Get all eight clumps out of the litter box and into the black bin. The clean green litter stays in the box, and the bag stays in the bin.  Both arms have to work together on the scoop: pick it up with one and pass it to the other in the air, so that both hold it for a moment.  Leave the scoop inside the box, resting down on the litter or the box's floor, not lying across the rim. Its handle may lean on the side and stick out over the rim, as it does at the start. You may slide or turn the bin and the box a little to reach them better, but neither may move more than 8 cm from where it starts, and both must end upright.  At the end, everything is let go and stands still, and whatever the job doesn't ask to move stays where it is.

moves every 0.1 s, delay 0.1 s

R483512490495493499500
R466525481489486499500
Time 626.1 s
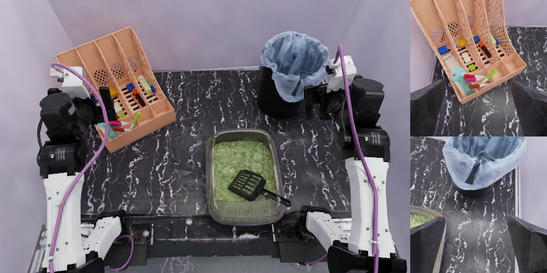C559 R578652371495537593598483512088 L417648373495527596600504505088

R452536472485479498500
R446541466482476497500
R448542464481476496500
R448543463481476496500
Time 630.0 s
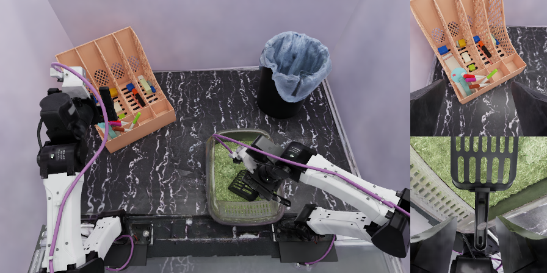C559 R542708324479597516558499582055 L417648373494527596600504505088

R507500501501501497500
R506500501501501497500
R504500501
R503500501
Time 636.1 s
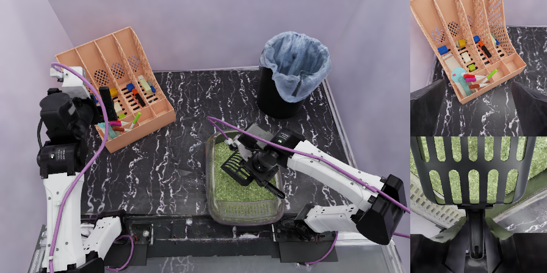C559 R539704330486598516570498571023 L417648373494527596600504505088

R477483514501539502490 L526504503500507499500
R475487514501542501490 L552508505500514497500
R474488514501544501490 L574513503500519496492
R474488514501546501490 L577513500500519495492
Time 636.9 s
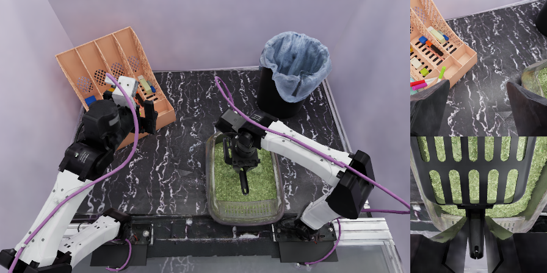C559 R522700340501598518600500496023 L457658368532532589594501466075

R476489512501547499490 L559524473499512496492
R477489511501547499490 L556527469498512497495
R481489510501543498490 L551530464498511498492
R484490507501539498490 L548531460498511498500
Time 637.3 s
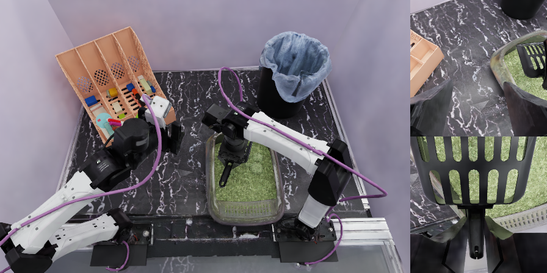C559 R513700344508599514589499455023 L477668356550536579585500447066

R491490504501531498490 L541535457498511499493
R494490502501524498490 L537536454498511500500
R499491499501515498490 L528533457499509501494
R501491498501509498490 L521527461500507500500
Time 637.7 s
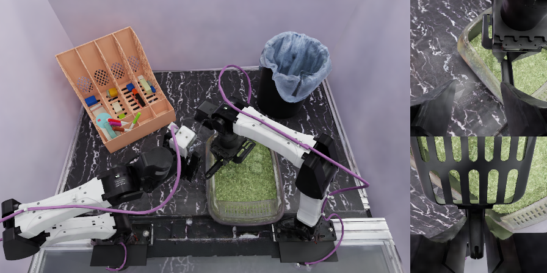C559 R509699347512599511574499433023 L490682338562541567573501432059

R503492496501504498490 L514520472500504499500
R503492496501502498490 L510515480500502499500
R502492497 L506507492
R502491497 L503502499501497497500
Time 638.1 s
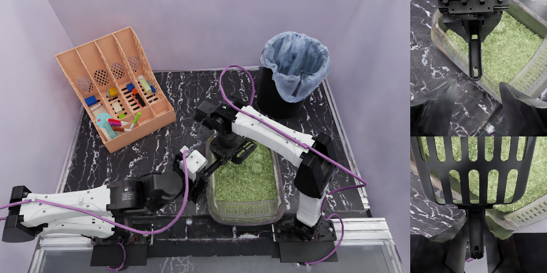C559 R509699346513599510571498430023 L494688329566542562567503426057

R502493497 L501500503501496497500
R503496498 L501499503500497498500
R503498499 L501499502500497498500
R502499501 L501499502500498498500
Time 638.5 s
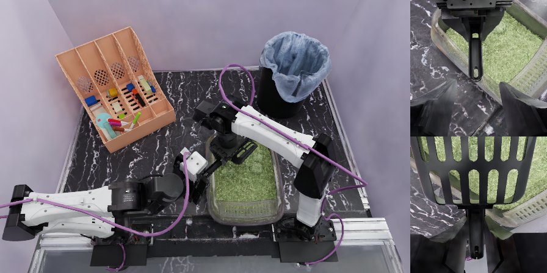C559 R509698345514598510571497430023 L494688329566542563569502427057

L501499502
hold
hold
hold
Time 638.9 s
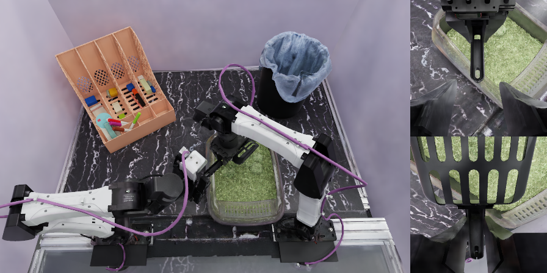C559 R510698346515598511571497430023 L494687330565540564570501428057

hold
hold
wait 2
L504508505500500500491
L509516510499500499491
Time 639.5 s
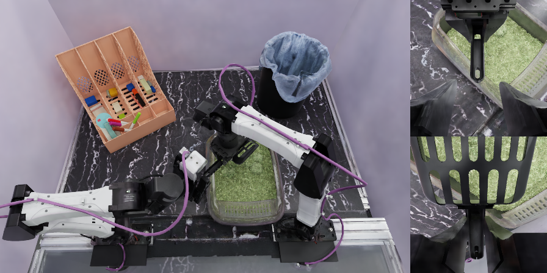C559 R510698346515598511571497430023 L494688330565540564570501428056

L513521513499501500487
L515519514499501499493
L515509511500502498495
L515502508501503497500
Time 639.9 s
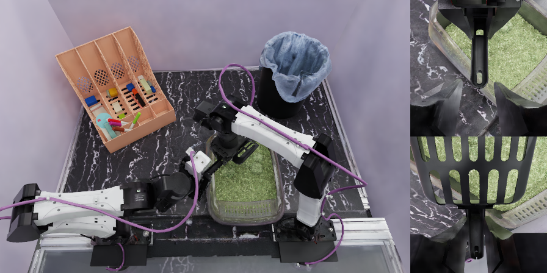C559 R510697346515598511571497430023 L497696333563543565571501430042

L511497506502503497500
L507496504502503497500
L503496502501502498500
L502497502
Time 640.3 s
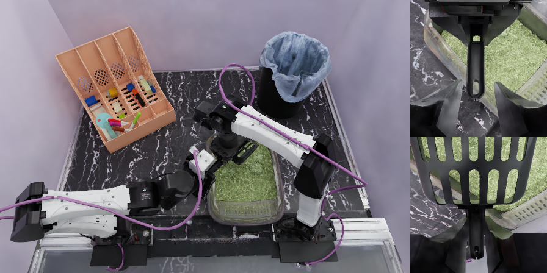C559 R510697346515598511571497430023 L499696334565541564570500429042

L501497502
L501497502
L501497501
L501497500
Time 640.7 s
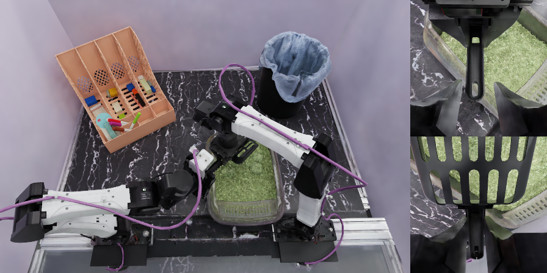C559 R510698346514598511571497430023 L500696335565541564570500429042

L500498500
L500498500
L500498500
L500498500
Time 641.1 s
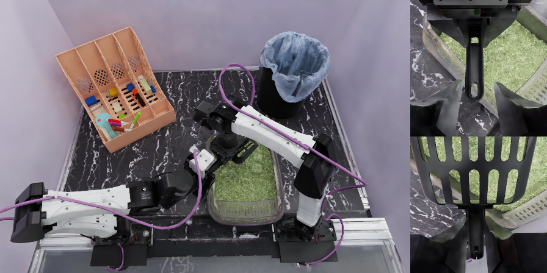C559 R510697346514598511571497430023 L500696335566541563569500428042

L500497500
L500498500
L500498500
L500498500
L499498502501500500494
L497498503501500500494
L497498503500500500460
L498498502500500500463
L499500500500501500476
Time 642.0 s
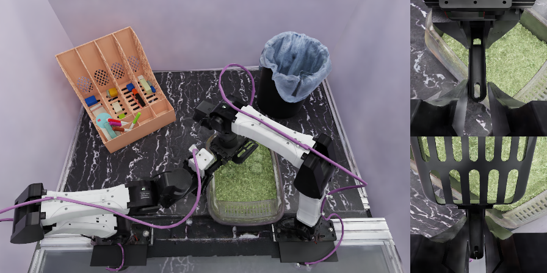C559 R510697346514598511571497430023 L499696335566541564570501428021

L500500500500501500480
L500500500500501500480
L500500500500500500480
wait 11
R500500499500500500523
R500500499500500500523
R500500499500500500521
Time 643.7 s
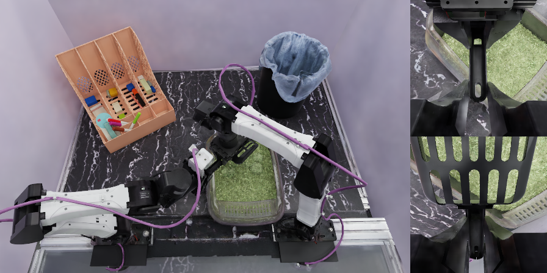C559 R510697346514598511571498430042 L499696335566541564569501428021

hold
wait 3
R502489498503500503500
R504478497505500506500
R508462495510498511500
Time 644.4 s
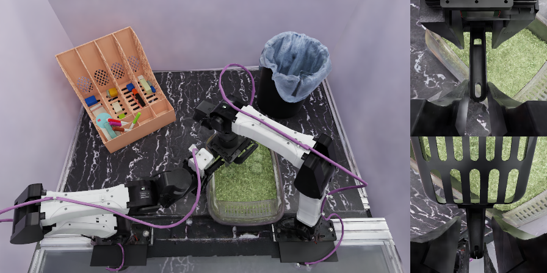C559 R510696346513598512571499430044 L499696335566541564569501428021

R511452493514496514500
R511464498518487510500 L482499504501495499490
R510481503521479503500 L464497509502489499490
R508503511524473495508 L447492518504483498490
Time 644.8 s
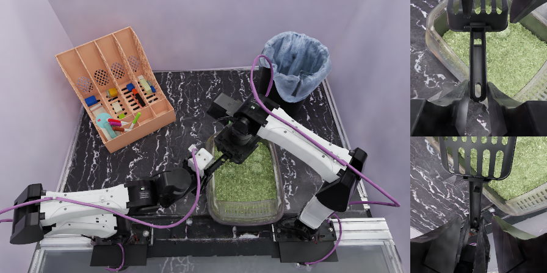C559 R513681343496596527573521435044 L498695335566540564570500428021

R504514518526469491508 L438489527505477499490
R501514522529467491510 L436489535504473500490
R500509525531466492505 L436492536503472502490
R498507526532466493507 L441496533502475504490
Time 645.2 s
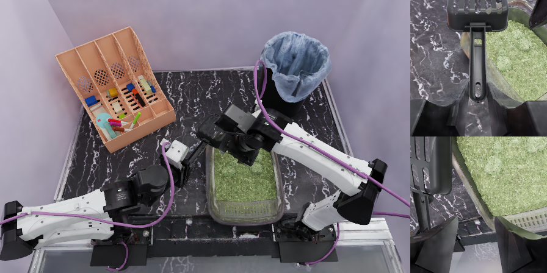C559 R516684343491589544589527463054 L482688343554531578582498443021

R497507526532467493500 L448495529502478503490
R495513526531469493507 L460496521502483503490
R493516525529470494500 L470496516501487503490
R490527522525476496500 L482499509501493504490
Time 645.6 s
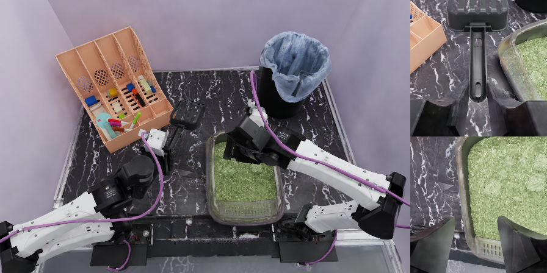C559 R519689347478576562596526503063 L466685353535528590593499464021

R488535521521481497500 L489500505500496504490
R486549518515488499500 L494499502500498503490
R485558516511493501500 L495499501500499503490
R484555514509497503500 L496499501
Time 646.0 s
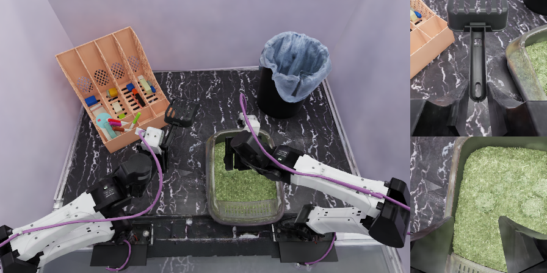C559 R519704348471569566596520521064 L465685354532528590594500467021

R483551513507498503500 L496499501
R483537513507499504500 L496498501
R486526513507500505500 L497498501
R489513511506500504500 L498497501
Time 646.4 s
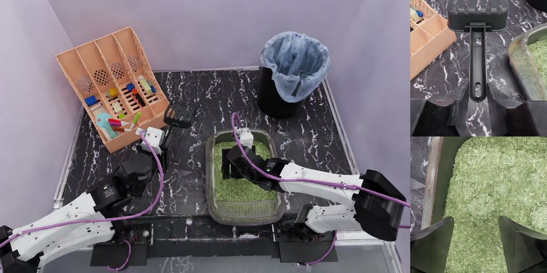C559 R516719349470568566595520523064 L464686354531530590594502467021

R492506509506500503500 L500496501
R495503508505500502500 L500496501
R498505506504500500500 L500498500
R500507504
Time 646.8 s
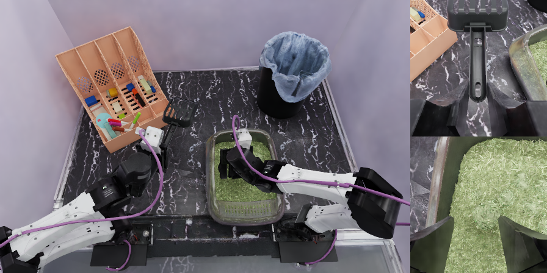C559 R514719351467565568594523523064 L464685354531529591594502467021

R501508504
R502508503
R501505502
hold
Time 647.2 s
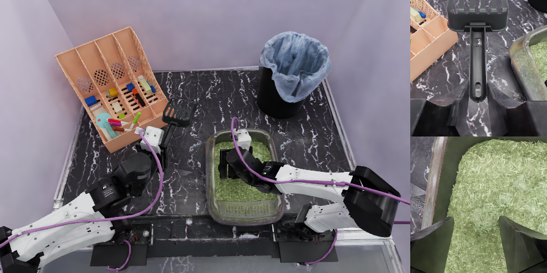C559 R515721351468565569595521524064 L463685354530529591595502468021

hold
hold
hold
hold
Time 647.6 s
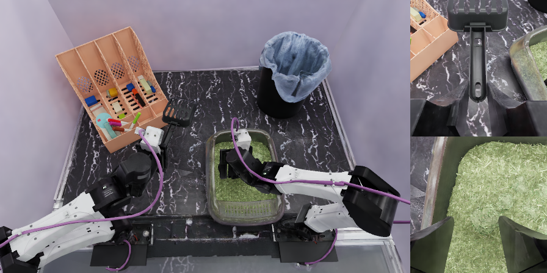C559 R514720352468564570595521524064 L463685354530529591595502468021

R501513500497500496500
R502526500494500492500
R503533499493500490500
R503531498493500490500
R501518499496500494500
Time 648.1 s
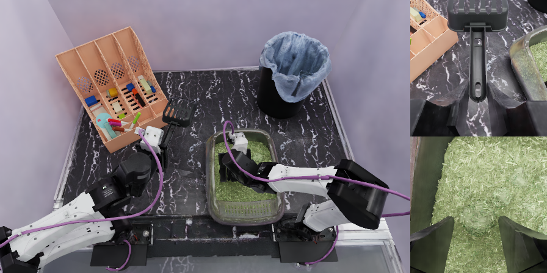C559 R516731351476572565597512523064 L463685354530529591595502468021

R499511500497500497500
R497503502
R496500501
R497500501
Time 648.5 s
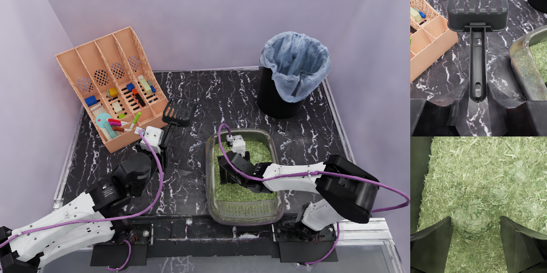C559 R517733351478573565597510523064 L463685354530529591595502468021

R497500500
R497500500
R498500500
R498500500
hold
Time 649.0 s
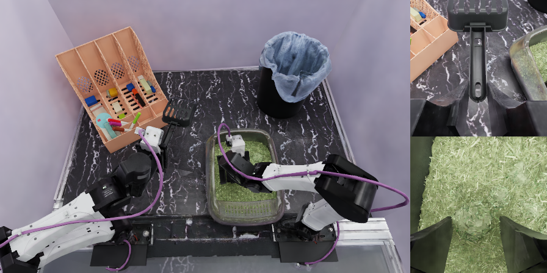C559 R516733351478573565597509523064 L463685354530529591595502468021

hold
hold
R500500498
R500500498
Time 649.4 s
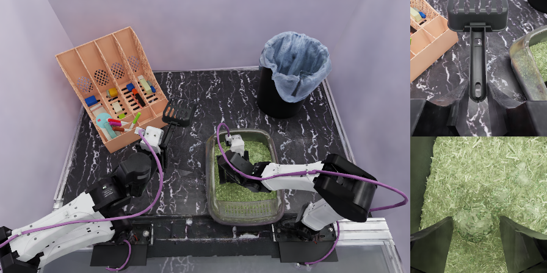C559 R516733351478573564597510523064 L463685354530529591595502468021

R500500498
hold
R500500499499500500460
R500500499500501500460
